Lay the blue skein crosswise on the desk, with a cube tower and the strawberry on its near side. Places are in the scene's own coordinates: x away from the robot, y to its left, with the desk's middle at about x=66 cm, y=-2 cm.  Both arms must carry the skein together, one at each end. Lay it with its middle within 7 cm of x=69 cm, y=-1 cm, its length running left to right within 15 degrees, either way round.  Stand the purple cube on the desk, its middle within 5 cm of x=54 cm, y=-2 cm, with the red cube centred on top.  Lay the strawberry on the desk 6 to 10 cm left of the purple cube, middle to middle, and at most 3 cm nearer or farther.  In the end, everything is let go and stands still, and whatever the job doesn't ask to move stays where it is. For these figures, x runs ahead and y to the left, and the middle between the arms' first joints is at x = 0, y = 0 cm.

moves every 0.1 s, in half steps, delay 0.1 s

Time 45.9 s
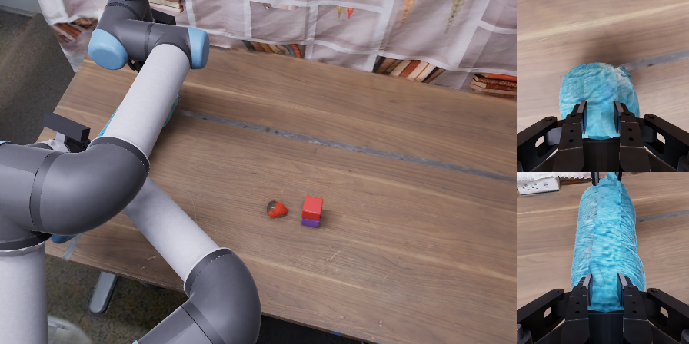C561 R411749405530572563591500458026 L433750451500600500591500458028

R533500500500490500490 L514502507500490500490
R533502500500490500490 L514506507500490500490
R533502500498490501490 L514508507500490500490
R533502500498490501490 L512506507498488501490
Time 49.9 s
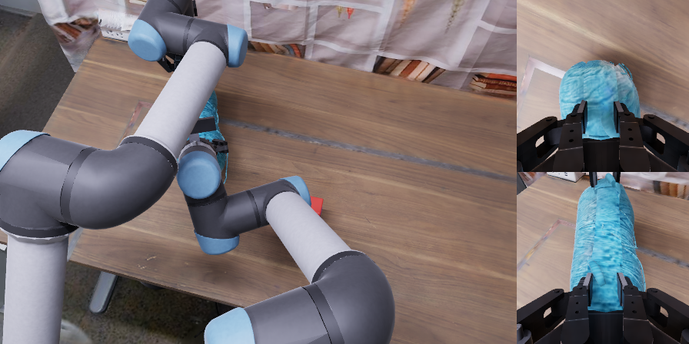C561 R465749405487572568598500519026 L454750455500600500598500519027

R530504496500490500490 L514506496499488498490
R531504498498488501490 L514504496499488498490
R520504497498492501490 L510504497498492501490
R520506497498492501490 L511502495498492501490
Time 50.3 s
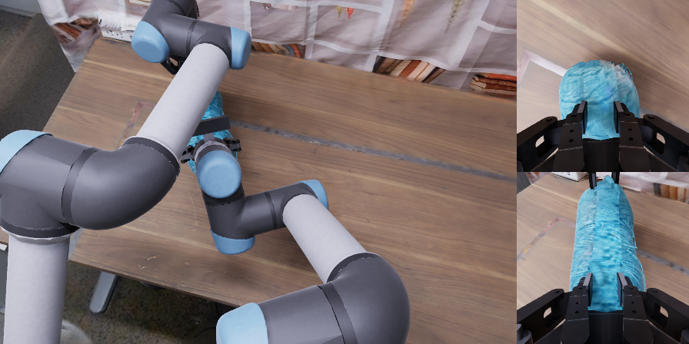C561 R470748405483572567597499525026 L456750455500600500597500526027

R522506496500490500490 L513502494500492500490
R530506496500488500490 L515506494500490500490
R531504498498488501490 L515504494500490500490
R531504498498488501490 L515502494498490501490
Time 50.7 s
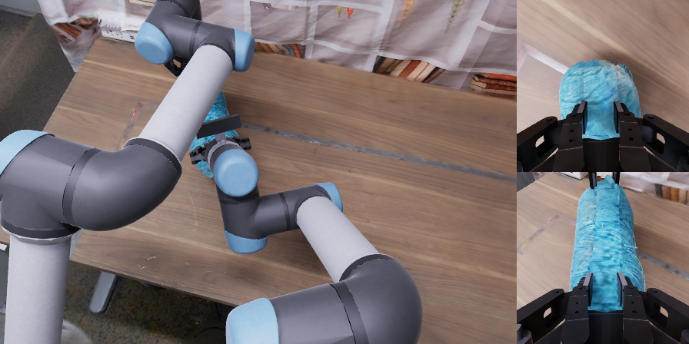C561 R476748405478572566595499532026 L459750454500600500595500532027

R530506496498488501490 L515502494500488500490
R530506496500488500490 L517502493500488500490
R530506496498490501490 L516504492500488500490
R520506497498492501490 L511502495500494500490
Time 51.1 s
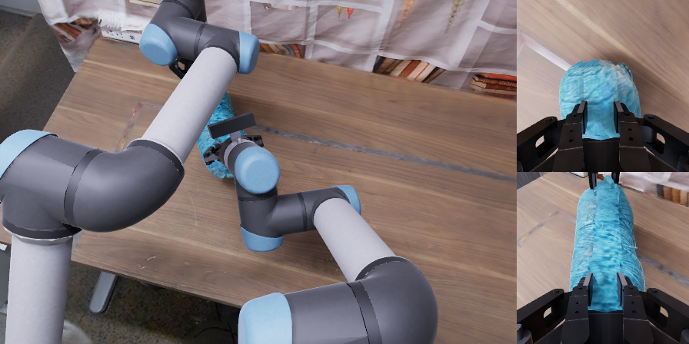C561 R481748405474572565593499538026 L461750453500600500592500538027

R520506497498492501490 L511502495500494500490
R522506496500490500490 L513500494500492500490
R530506496500488500490 L516500492500488500490
R530504496498488501490 L516500490500488500490
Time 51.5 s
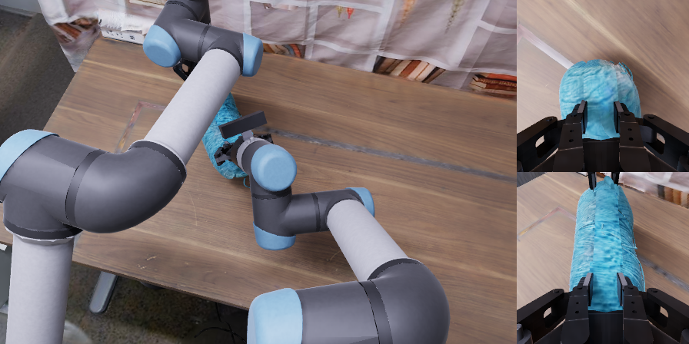C561 R486748406471572563590499543026 L463750452500600500590500543027

R530504496498488501490 L516500490500490500490
R530506496498488501490 L516500492500490500490
R528506497498488501490 L516500492500490500490
R530506496498490501490 L516502492500488500490
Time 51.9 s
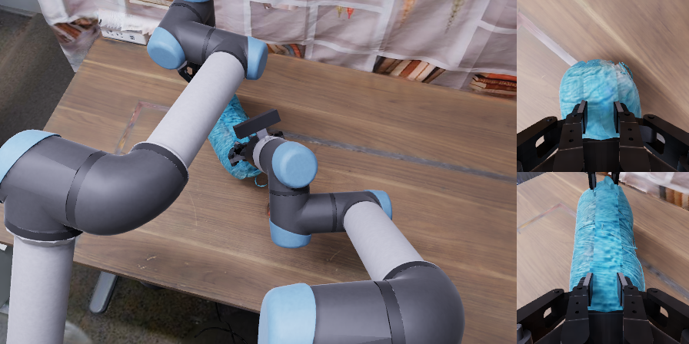C561 R492748406466572561587499549026 L466750450500600500587500549027

R519506495498492501490 L511502493500492500490
R519506495498492501490 L513500493500492500490
R522506496498490501490 L513500493500492500490
R530506496498490501490 L518500489500490500490
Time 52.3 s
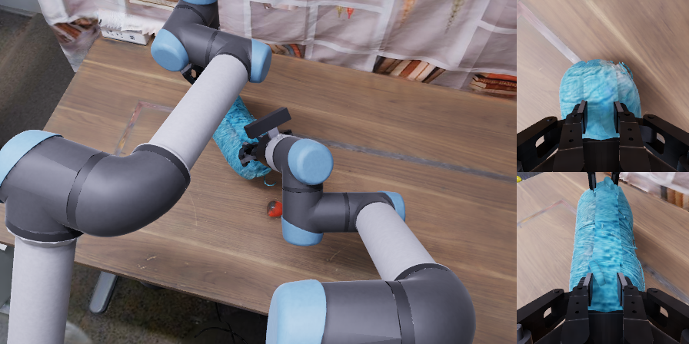C561 R497748406463572559584499554026 L468750448499600500584501555027

R530508496499488502490 L518500489500490500490
R530508496499488502490 L518500489500488500490
R528506497498488501490 L518500489500488500490
R528506497498490501490 L518500489500488500490
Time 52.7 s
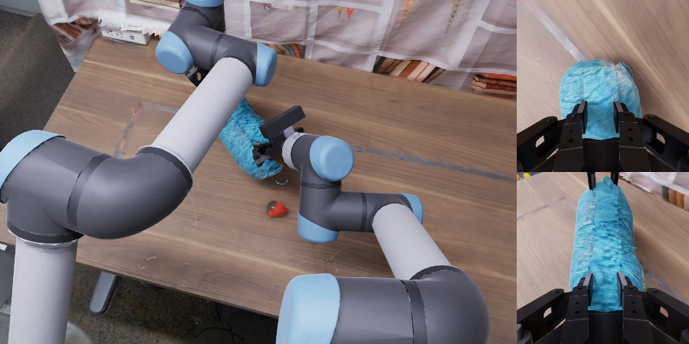C561 R503748406458572556580499560026 L471750446499600499580501560027

R528506497498490501490 L518500489502490499490
R520504497498492501490 L513500493502492499490
R519504495498492501490 L512500491500492500490
R522504496498490501490 L514500490500492500490
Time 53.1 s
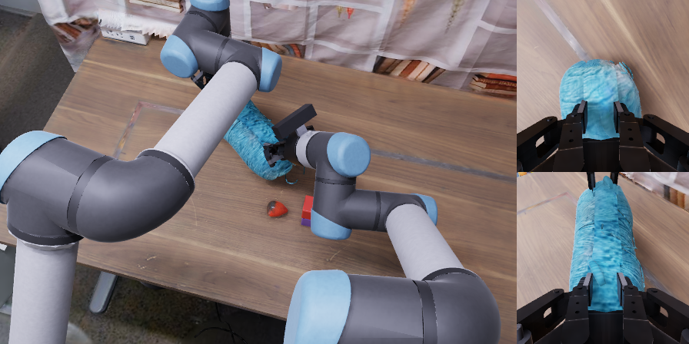C561 R507748406456572554577499564026 L474750445500600500577500564027

R531506498499488502490 L517500487500490500490
R529506499498488501490 L517500487500490500490
R529504499500488500490 L519500487500488500490
R528504497500488500490 L519500487500488500490
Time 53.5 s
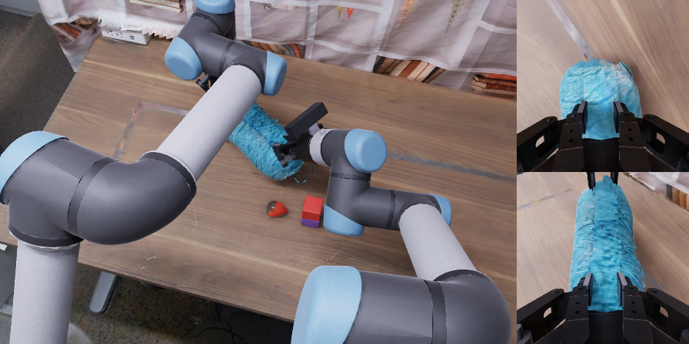C561 R513749406453572551572499569026 L477750442499600500572501569027

R531502498499488502490 L519500487500488500490
R531502498499490502490 L519500487499490498490
R520502499498492501490 L513500493500492500490
R518504497500492500490 L512500491502492499490
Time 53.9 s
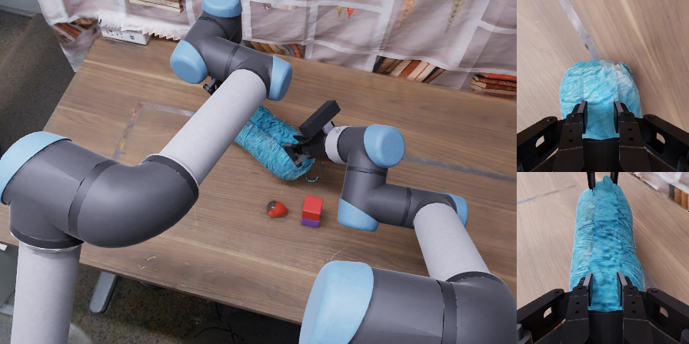C561 R519749406449572547568499574026 L480750440500600499567501574027

R520504499498490501490 L516500490502492499490
R529504499499490502490 L519500487500490500490
R531502498498490501490 L521500486500490500490
R531504498498490501490 L521500484500488500490
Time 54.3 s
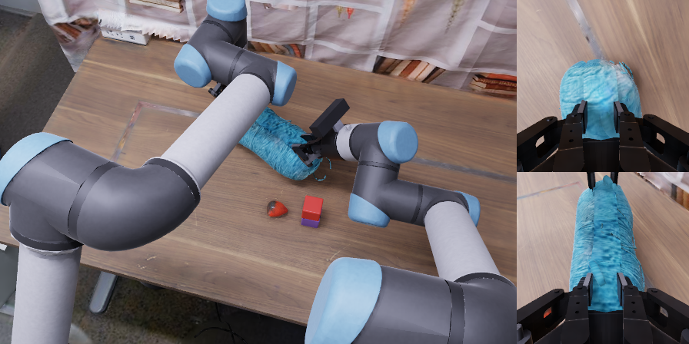C561 R523748406447572544563499577026 L483750438500600500563500577027

R531504498498488501490 L521500486502488499490
R529504501499488502490 L521500486500488500490
R529506499501488502490 L521500486500490500490
R518508499499492502490 L514500490500492500490
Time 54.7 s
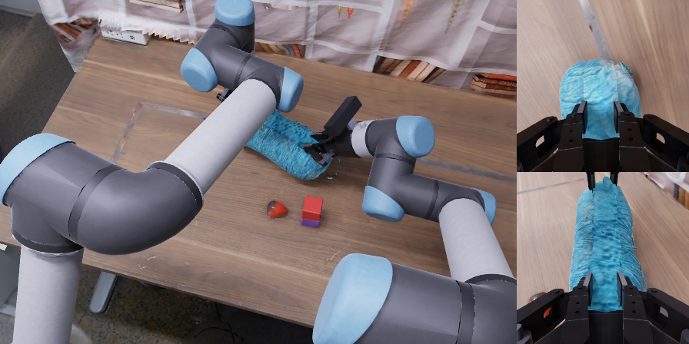C561 R529748406444572540558499582026 L487750435500600500557500582027

R520512497498492501490 L514502490500492500490
R522514498498492501490 L517504487500492500490
R529516499498488501490 L523506484500490500490
R529516501497488503490 L523506484500490500490
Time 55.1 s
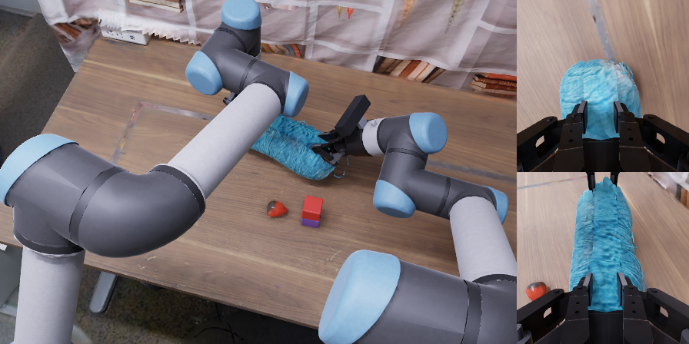C561 R534748405442572538553498585026 L490751432500600500553501585027

R529516501497488503490 L521508486500488500490
R529518499499490502490 L523506484500488500490
R529518499499490502490 L523508484502488499490
R529518499498490501490 L523506484502490499490
